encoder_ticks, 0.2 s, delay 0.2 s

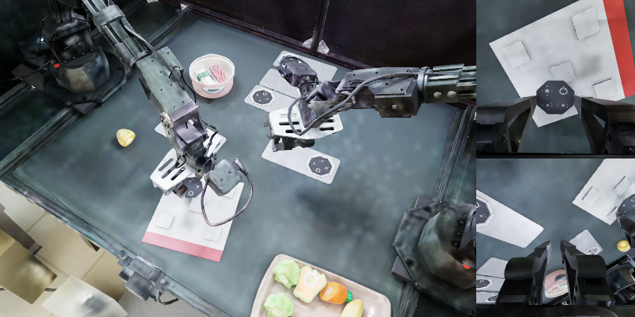R joints -1 -10 39 1 32 41, -3 -97 109, 0 47 -88, -74 59 31, 11. L joints -17 29 -5 0 66 -11, -140 29 45, 0 1 -100, -99 12 0, 45. Camera -434 -263 683, 51 31 -81, 52 -86 0
2038,1932,2497,2054,2407,2519,11,1855,2380,1994,2044,2798,1921,45

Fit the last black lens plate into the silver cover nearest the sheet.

2038,1932,2497,2054,2407,2519,10,1885,2310,2095,2043,2757,1724,41
